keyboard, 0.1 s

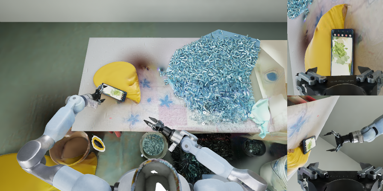R 0 1094 389, -83 -1 55, -31 -82 -48, 102. L -283 1170 614, 40 68 61, -25 72 -65, 102. Camera 1272, -1 89 45, 100 1 0

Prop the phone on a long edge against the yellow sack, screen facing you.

esc
